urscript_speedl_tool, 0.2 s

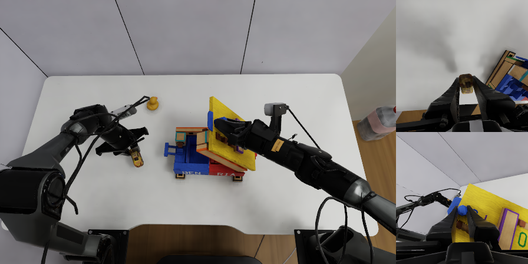R 40 560 266, -79 25 56, 53 74 41, 21. L -241 770 276, 20 98 -5, 92 -17 35, 29. Camera 854, -3 92 40, 100 4 0

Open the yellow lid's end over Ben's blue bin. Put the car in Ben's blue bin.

speedl(in_tool([-0.001, 0.002, 0.001, 0.00, 0.00, 0.00]), a=5) # right
rq_move(255) # right
speedl(in_tool([-0.006, 0.171, -0.073, -0.47, 0.27, 0.34]), a=5) # left
rq_move(255) # left
